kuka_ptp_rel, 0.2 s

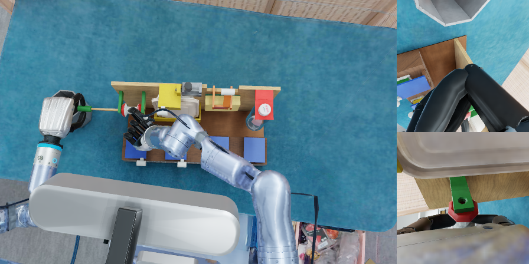R joints 99 -98 45 -57 100 49 10, 418 184 182, 80 57 -16, -17 -4 -98, 18, tips -14 95 110, -33 108 140, -35 76 91, -47 74 74, -60 69 60. L joints -18 -72 -16 -113 58 73 34, 404 315 184, 41 -46 -78, 91 11 41, 15, tips 7 97 112, 29 107 142, 31 83 91, 43 85 73, 56 79 58. Camera 228 -37 1107, 17 3 -98, 16 -99 0

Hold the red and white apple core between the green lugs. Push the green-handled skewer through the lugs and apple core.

R: GRIP(0.0)
L: PTP_REL {A1 -0.46, A2 -0.70, A3 -0.16, A4 -0.56, A5 -0.70, A6 0.56, A7 1.31}
L: GRIP(0.0)
